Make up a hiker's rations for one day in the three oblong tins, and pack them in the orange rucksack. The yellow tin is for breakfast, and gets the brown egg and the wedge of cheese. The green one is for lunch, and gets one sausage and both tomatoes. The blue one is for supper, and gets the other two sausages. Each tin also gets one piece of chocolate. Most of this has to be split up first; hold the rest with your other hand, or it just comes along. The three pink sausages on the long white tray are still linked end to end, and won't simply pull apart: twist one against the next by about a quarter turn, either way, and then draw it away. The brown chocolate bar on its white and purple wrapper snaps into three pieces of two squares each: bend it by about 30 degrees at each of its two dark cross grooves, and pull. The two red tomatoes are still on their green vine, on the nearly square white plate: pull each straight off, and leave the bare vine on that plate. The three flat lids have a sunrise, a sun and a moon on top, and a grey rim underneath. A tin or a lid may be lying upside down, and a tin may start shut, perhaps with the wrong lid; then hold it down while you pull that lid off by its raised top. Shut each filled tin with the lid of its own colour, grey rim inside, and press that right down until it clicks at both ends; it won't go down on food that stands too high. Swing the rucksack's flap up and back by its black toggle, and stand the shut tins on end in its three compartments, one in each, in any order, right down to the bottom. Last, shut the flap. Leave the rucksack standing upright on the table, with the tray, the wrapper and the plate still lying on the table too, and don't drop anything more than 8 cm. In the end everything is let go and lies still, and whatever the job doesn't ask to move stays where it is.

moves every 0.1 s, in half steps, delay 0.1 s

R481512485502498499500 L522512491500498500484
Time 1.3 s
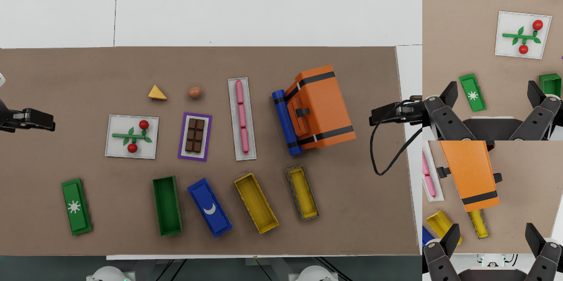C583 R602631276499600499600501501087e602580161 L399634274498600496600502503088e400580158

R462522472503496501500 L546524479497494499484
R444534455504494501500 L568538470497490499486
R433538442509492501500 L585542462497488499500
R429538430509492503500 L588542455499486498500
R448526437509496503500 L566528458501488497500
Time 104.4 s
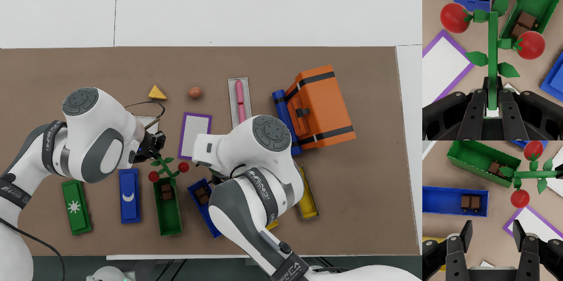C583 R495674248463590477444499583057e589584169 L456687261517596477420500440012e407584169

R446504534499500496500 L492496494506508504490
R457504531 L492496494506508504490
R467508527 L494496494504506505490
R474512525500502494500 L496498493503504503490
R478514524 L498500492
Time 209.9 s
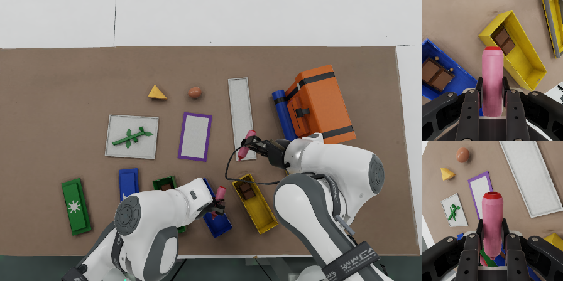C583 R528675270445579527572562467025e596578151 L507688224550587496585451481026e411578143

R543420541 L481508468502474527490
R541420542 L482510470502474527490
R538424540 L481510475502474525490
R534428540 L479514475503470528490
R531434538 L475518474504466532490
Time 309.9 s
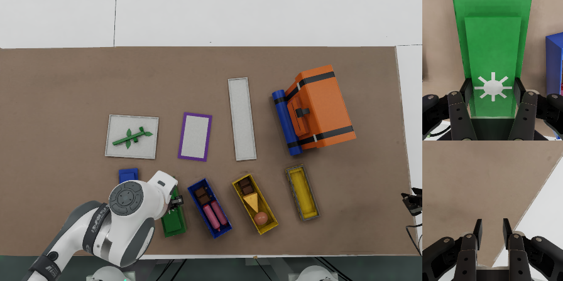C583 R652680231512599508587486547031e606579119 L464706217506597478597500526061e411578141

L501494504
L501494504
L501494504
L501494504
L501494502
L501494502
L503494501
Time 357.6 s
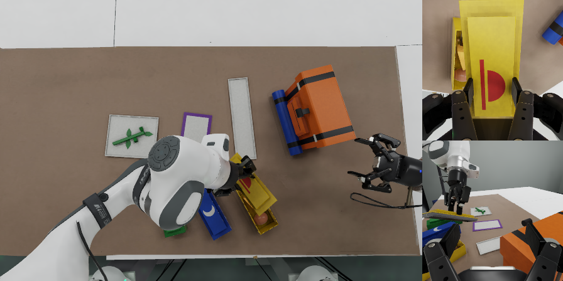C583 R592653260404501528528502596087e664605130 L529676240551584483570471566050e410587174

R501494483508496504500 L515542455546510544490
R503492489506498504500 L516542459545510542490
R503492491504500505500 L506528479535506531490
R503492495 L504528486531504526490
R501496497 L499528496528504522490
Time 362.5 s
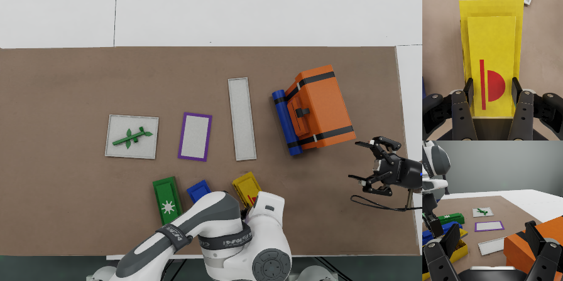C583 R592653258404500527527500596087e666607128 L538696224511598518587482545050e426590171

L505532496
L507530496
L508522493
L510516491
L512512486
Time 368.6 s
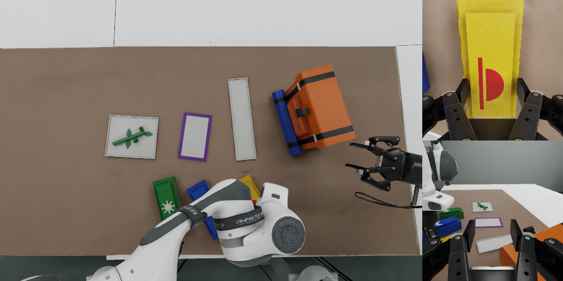C583 R588648261404512524523494597051e662603130 L540705219501600500588500548064e433597179

R460544546494490422500 L461420483
R466544545493492427500 L431422468
R470544543494494430500 L406430457506500504500
R476542537496494441500 L395450456506500506500
R481542533497496444500 L383476451508500506500
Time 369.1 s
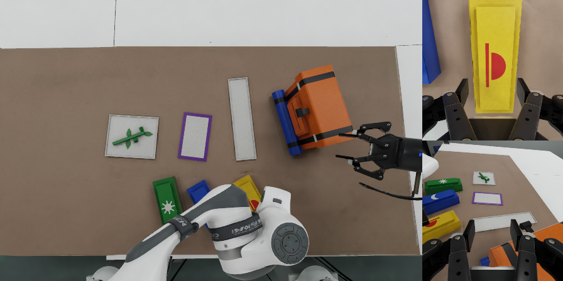C583 R581648266412544518514488598051e648590137 L538694215503600497587499549064e429592174

R483540531497494446500 L378494449508500506500
R485538530495494447500 L378506447508500506500
R483538531497494444500 L374514448508500506500
R481538531496494442500 L372518449510500505500
R480540530495494445500 L376518454512500505500
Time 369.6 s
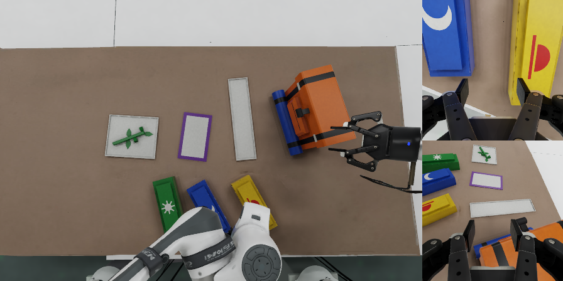C583 R578649271425564516508485598051e637584142 L524693205503600495588500548064e421583159

R479542532495494439500 L380520459513498506500
R479544534494492435500 L383520462513498506500
R476544537494490428500 L407514478513498506500
R475546540493490427500 L429508494513498506500
R476548543493490425500 L447502505510498505500
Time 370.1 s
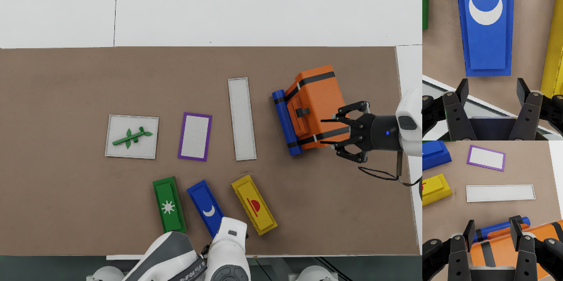C583 R573649275445582515500483598051e625580147 L511697196502600496588500548064e416579144

R477550545493492425500 L460500507508500504500
R479552547493492425500 L466502507508500504500
R477552547493490425500 L466502507508500504500
R477552547493490427500 L468500506508498504500
R477552547495490426500 L476496504505500503500
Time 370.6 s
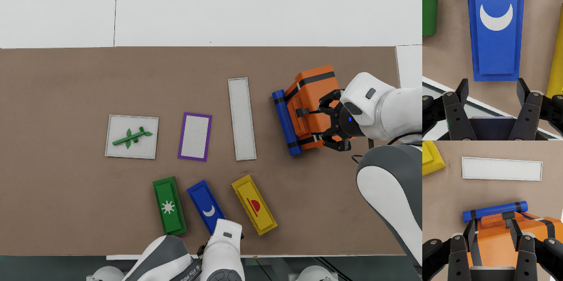C583 R569651281477597512489486598051e607579155 L507698196501600498588500548064e415579140

R479556547495490426500 L485496500
R481558546495490426500 L496496499
R488560542494490430500
R493560536494492437500 L506500498
R497558530495492445500 L506502500
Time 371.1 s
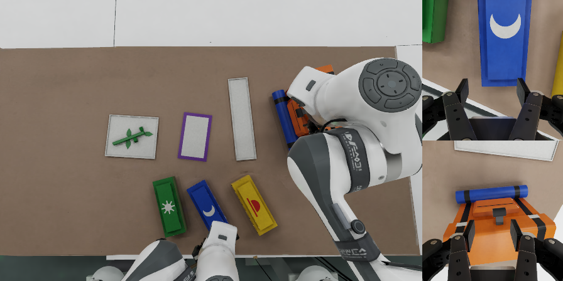C583 R566656288511599511481491598051e589582163 L504697197500600501588500548064e414578136

R499552523496494455500 L506502500
R501548516496494461500 L506502500
R504544511495496466500 L506502500
R502544508495496466500 L506502498
R502546508495496466500 L506502500
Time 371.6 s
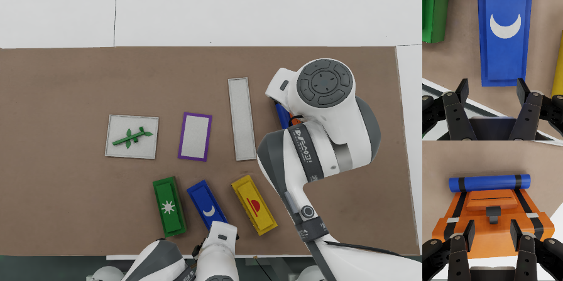C583 R566660291527596511477495597051e579585167 L504697197500600501588500548064e414578136

R498544507495496470500e455528525 L506502500
R496540508496496474500e461524523 L506502500
R496536506495496478500 L506502500
R500534506496496480500 L506502500
R501534504494498483500 L504502499
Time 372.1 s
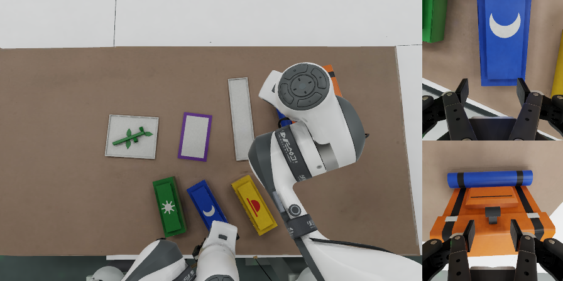C583 R566661292533594512476496597051e577587168 L505697197500600501588500548064e414578137

R499534504494498483500
R497534505495498485500
R498528507498498488500
R500520506499498492500
R501508504
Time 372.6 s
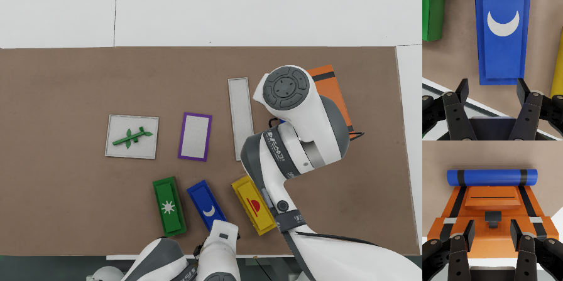C583 R566665292539591510475500597051e574588170 L505697197500600500588500548064e415578138

hold
R502492499
R501492497
R501496496
R499498492
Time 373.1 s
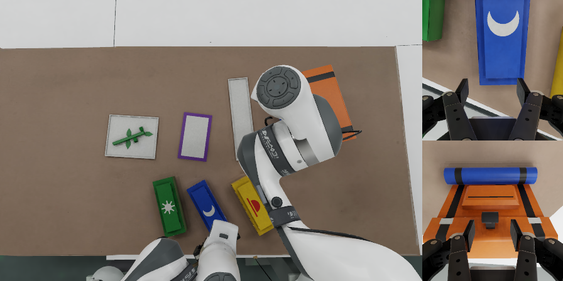C583 R566666293541591511475500597051e573590171 L505697197500600500588500548064e415578138

R499498492
R499498492
R499500492
R499502492
R499504492
R499506492
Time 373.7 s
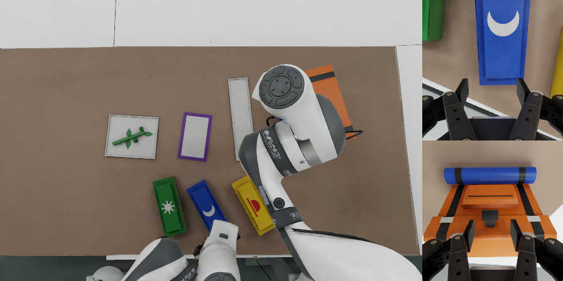C583 R566665293540591511475499597051e573589171 L505697197500600500588500548064e415578138

R498506494
R497504497
hold
hold
R501498504
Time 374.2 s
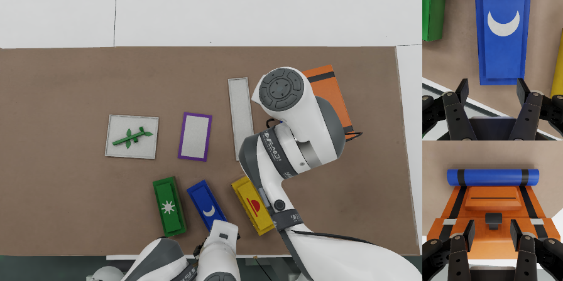C583 R566666292540591510475500597051e574589170 L505697197500600500588500548064e415578138

R501498504
R501500504
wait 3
R505506503
R510514505499502498500
R512522505
R513526506
R513528508
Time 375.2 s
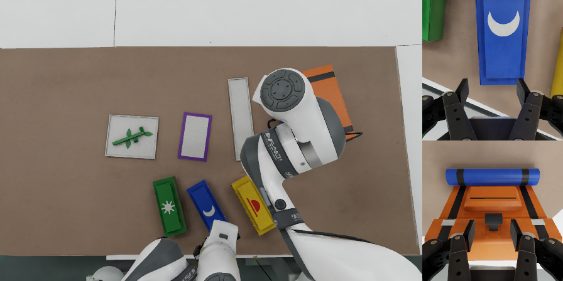C583 R567667292540591510475500597051e574589170 L505697197500600500588500548064e415578138

R512526511
R512524511
R512522511
R510522511
R510520511
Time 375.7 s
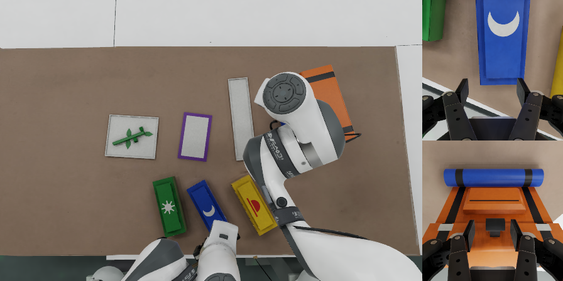C583 R569671292540591510475500597051e574589170 L505697197500600500588500548064e414578137

R508516512
R506512513
R504508513
R504506513
R502506512
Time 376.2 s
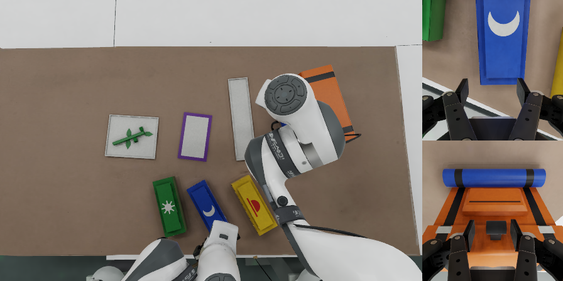C583 R570672292539591510475500597051e574589170 L505697197500600500588500548064e414578137

R501506510
R497502509
R496500508
R494496506
R495496504
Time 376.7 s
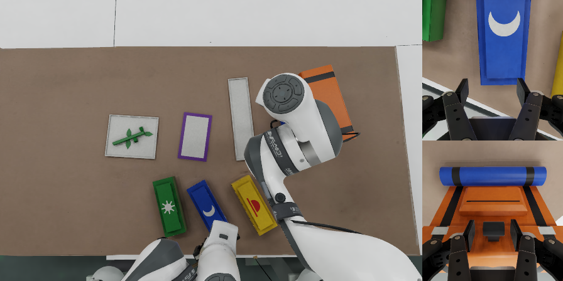C583 R570674293541591510475500597051e573589171 L505697197500600500588500548064e414578137

R496496499
R497498497
R498500494
R498502494
R498502492
R498502494
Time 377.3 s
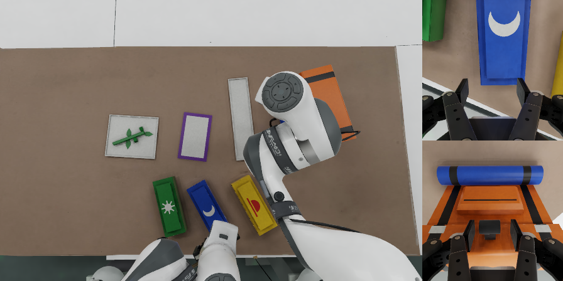C583 R570673294541591511475500597051e573590172 L505697197500600500588500548064e414578137

R499500496
hold
hold
hold
R499500498500500500460
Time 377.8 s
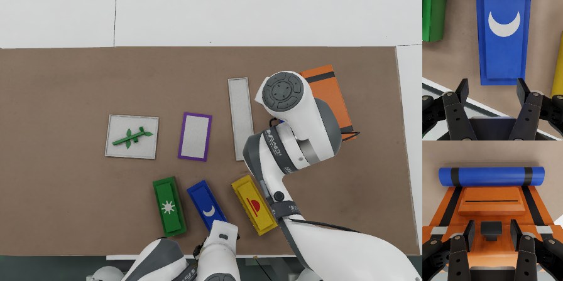C583 R570673294541591510476500597051e573590172 L505697197500600500588500548064e414578137

R499500498500498500460
R499500498500498500460
R499500498500500500465
R500500500500498500472
R500500500500498500472
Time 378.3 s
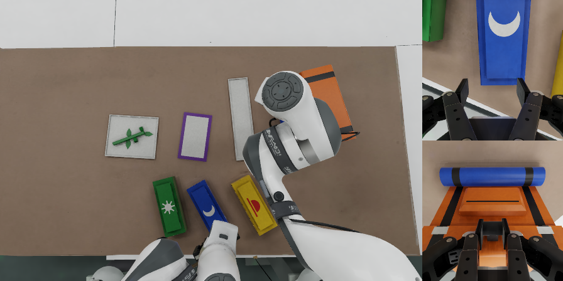C583 R570673293541591510476500597027e573590172 L505697197500600500588500548064e414578137

R500500500500498500472
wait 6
R500498500
hold
R502486499499498504490
R506474500498498507490
R510456499498498513490
R515440500495500518490
R526422502494500521490
R535410505495502523490
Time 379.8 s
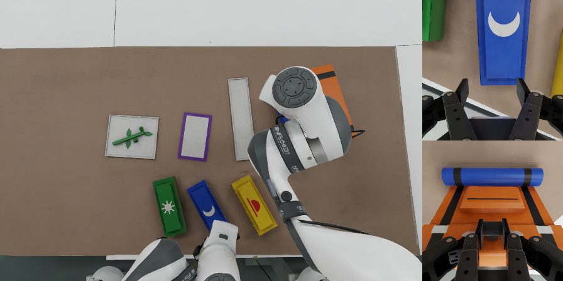C583 R571670294536593509474501596027e575589171 L505697197500600500588500548064e414578137

R547408508495502523490
R556410509495504525490
R564418511493504523490
R569426513493504523490
R576438515492504521490
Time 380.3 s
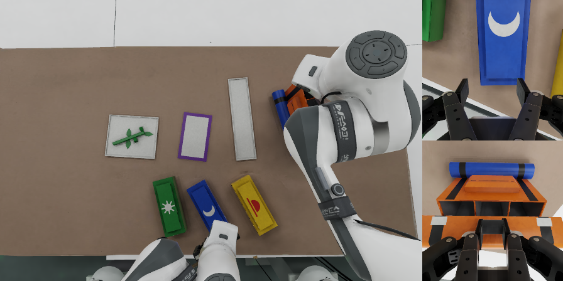C583 R578656296520598506472500596027e583586172 L505697197500600500588500548064e414578137

R581446516492506521490
R585458517492506521490
R588466518492506520490
R588478520489504518490
R590486524488504516490
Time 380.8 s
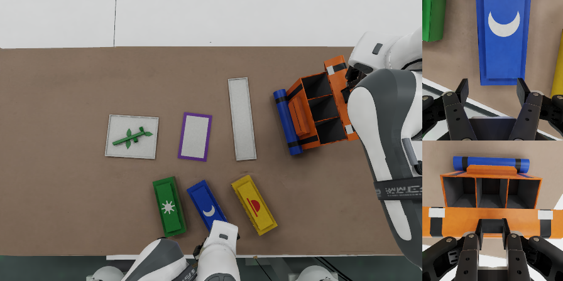C583 R593647298503600503473498596027e588587175 L505697197500600500588500548064e414578137

R590498526488502516490
R591508527490502516490
R589520528490500516490
R589530528490502516490
R585544529488502516490
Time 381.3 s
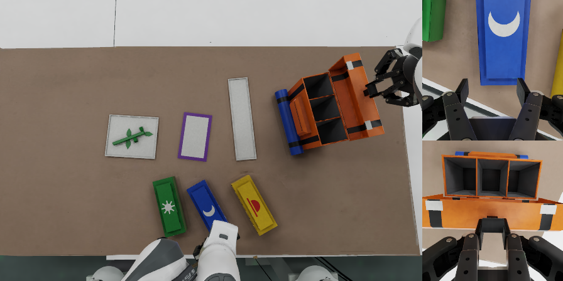C583 R608647302487599499474497596027e593591184 L505697197500600500588500548064e414578137

R581556529488502516490
R572566527488500516490e547560573
R560568525490500514490
R543562522489500512490
R527558519490500509490
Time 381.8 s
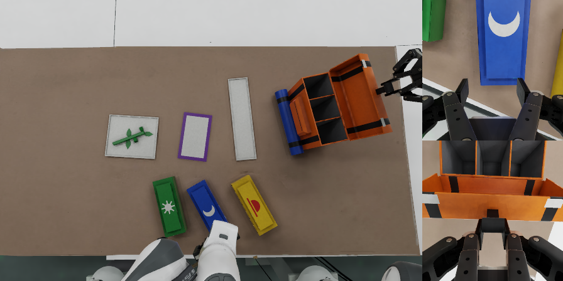C583 R622654305475597496475497597027e601597193 L505697197500600500588500548064e414578137

R516552516492500507490
R509548514492500507490
R502542514492500507490
R495536512494502506490
R495536512494502506490
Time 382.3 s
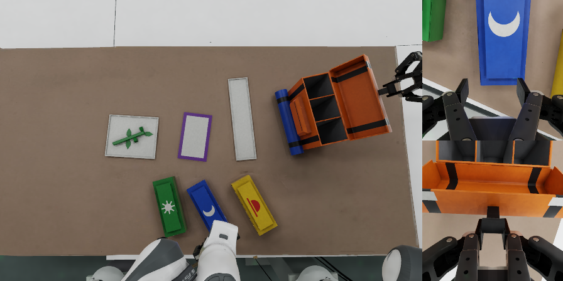C583 R627660306470595494474498596027e605602197 L505697197500600500588500548064e414578137

R494536513494502506490
R494536513494502506490
R494538513494502506490
R491534511494502506490
R489530512493502504490
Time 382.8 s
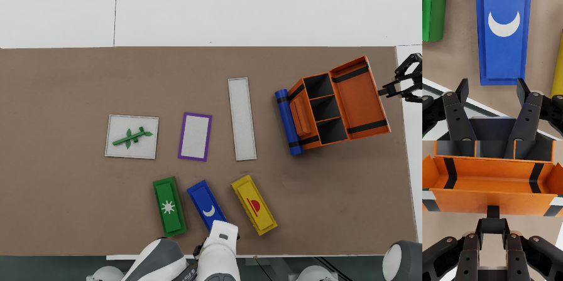C583 R629663306468594493474498596027e606603199 L505697197500600500588500548064e414578137

R487524511493502504490
R485522511494502502490
R484520509494502502490
R484520509494502502490
R482518510494502502490
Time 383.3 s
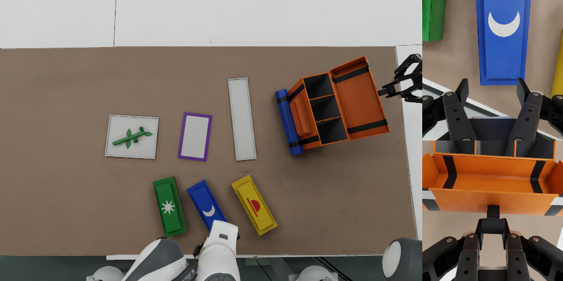C583 R629664306467594493473498596027e607604200 L505697197500600500588500548064e414578137

R482518510494502502490
R482518508
R482516508495504504490
R483516507497504503490
R481514506497504503490
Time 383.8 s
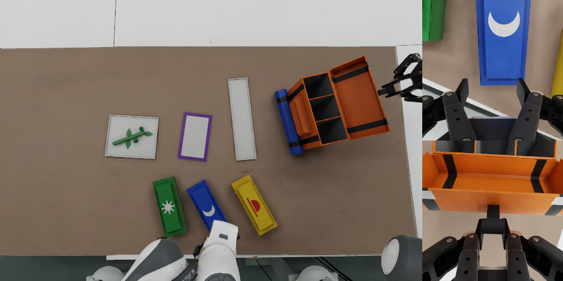C583 R629664307468594492473499596027e607605200 L505697197500600500588500548064e414578137

R481514506497504503490
R481514506497504503525 L482492489
R481514506497504503525 L463484476
R483512506497504503525 L441472460
R487510506496504501518 L426462446
R499502503496504499505 L423458443
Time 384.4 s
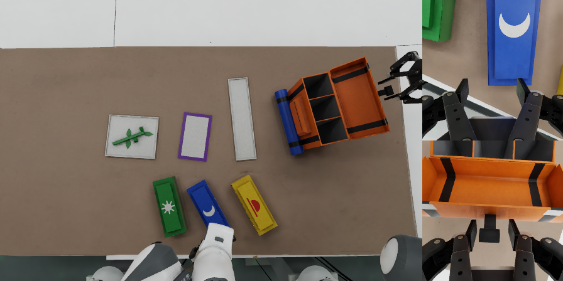C583 R627666307466594492473499596049e607605201 L501696195499600500587501549064e412578132

R511484501 L420456442
R518466498499502498500 L420458440
R526456496 L422462439
R529446484501506496500 L421464437
R529442474498508492500 L422464435496504495500
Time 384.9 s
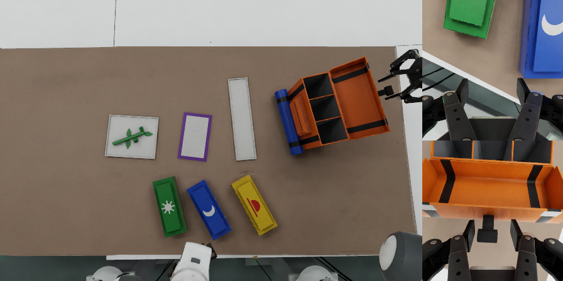C583 R627663308466594491472499596051e607606201 L487689186498600502587501549064e402581111

R526442464497508490500 L430466439496504495500
R509444438493514485500 L437470442496504495500
R498448415491518478500 L447474448496504495500
R485458402488520476500 L458480455496504495500
R466474395488522476500 L474488466494504494500
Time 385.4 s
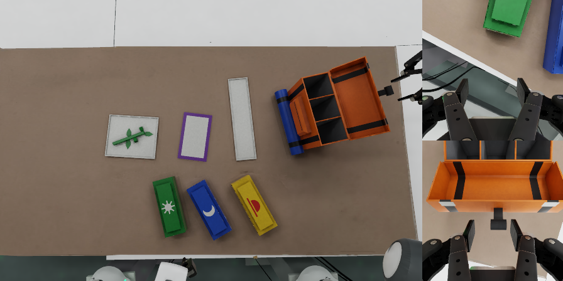C583 R630655303473596491478503598051e606602197 L474683178497600503587501550064e389588097

R459490391489524478500 L490494474494504494500
R454504389490526476500 L498498480492506494500
R450514390490526476500 L505500482491506497500
R444518392490526476500 L507500481491506497500
R443522394491524478500 L507500481491506497500
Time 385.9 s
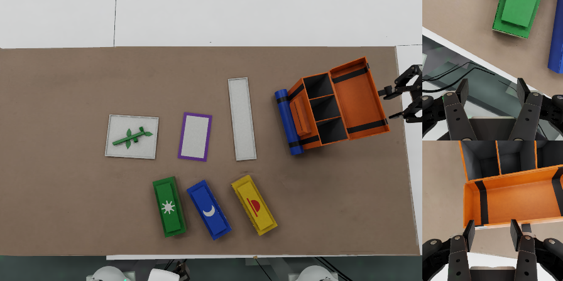C583 R620653289488598487494512599051e597590182 L471682176498600504587499550064e385592092

R442524399491524478500 L506500486492504496500
R443526403491524478500 L504498492
R445526406490524476500 L501498497
R467520431494516483500
R465520436496514482500
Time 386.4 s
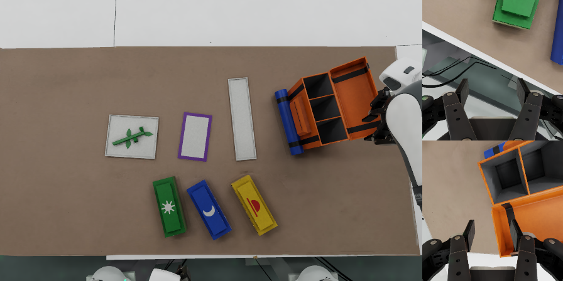C583 R606657275500598480512520597051e595583170 L472683174500600500588500548064e385592092

R464520434495516478500
R453524427494520475500 L499498503
R465516438496514480500
R464516434494514481500
R465516431493518479500
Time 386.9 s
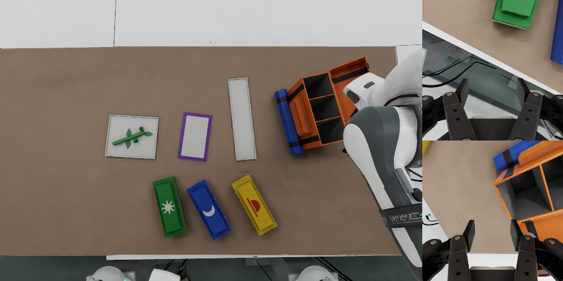C583 R595661268510596475525522594051e595582166 L472682174500600500588500548064e385592092

R457520424490522476500
R472514438493514479500
R468516439493514479500
R468518439492516475500
R460522433491520471500
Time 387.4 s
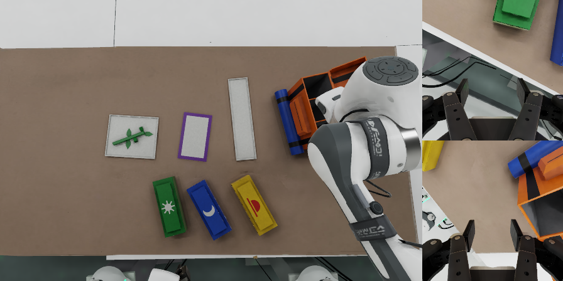C583 R584665259516593468539524589051e592582165 L471682174500600500587500548064e386592092

R475516449493514477500
R473522454492514475500
R471526457491516471500
R459532452490520468500
R469524464492514475500 Le508504491
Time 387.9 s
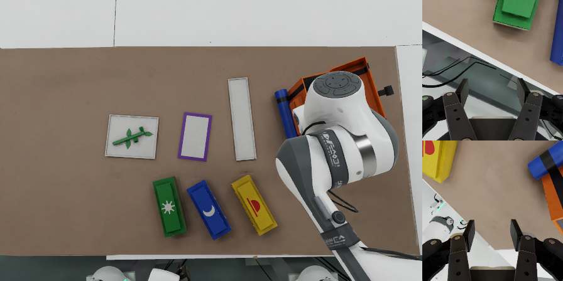C583 R574669249523589460551523583051e588582165 L471682174500600500588500548064e386592092

R462526466492516475500e469516521 Le508504491
R454524467492520475500
R443526461490524474500
R460518475491518480500
R458522480491518480500
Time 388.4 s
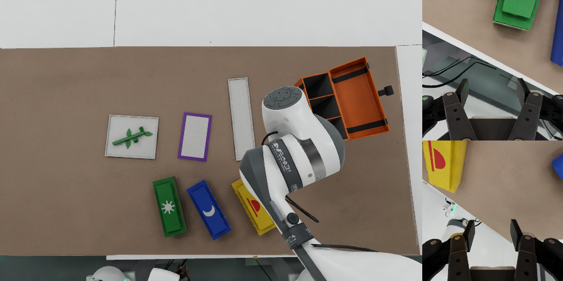C583 R563675241532582453563519576051e581585168 L471682174500600500588500548064e386592091

R451526478491522478500
R438528472490526474500
R430534472488526470500
R425540476488524468500
R424542480488524468500
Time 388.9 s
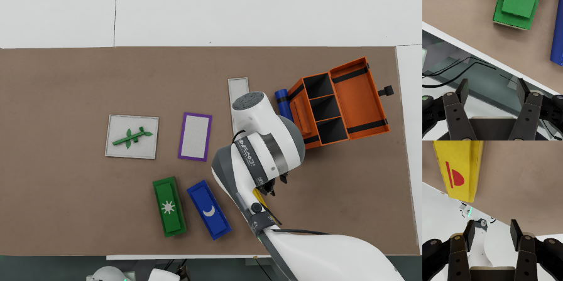C583 R552681235534574443575515565051e572592174 L472682174500600501588500548064e386592091

R428546492488522470500
R435546502491520473500
R446540509493516477500
R456532512494514481500
R472516511498510486500
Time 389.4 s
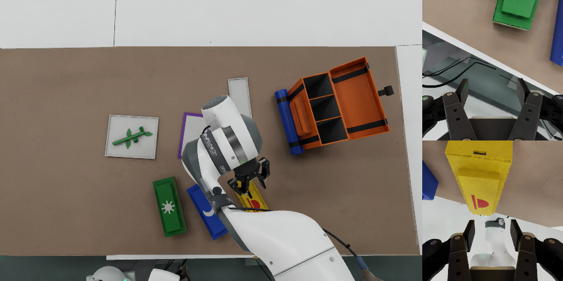C583 R538691231538565434584507554051e560604182 L472682174500600501588500548064e386592091

R480510515499510490500
R483506514499508492500
R485504513498508492500
R487504513498508492500
R487506513498508492500
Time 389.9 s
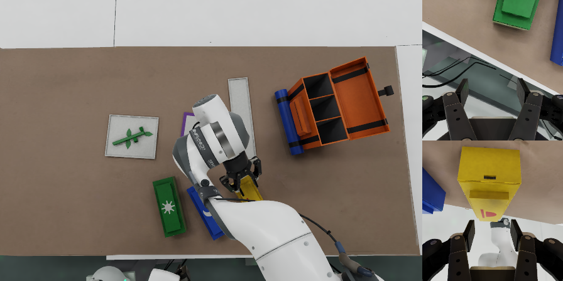C583 R533695232538562431586504551051e555611186 L472682174500600501588500548064e386592091

R489508512498506494500
R489506512500506494500
R490504509500506494500
R494498508500506494500
R498496507499504496500
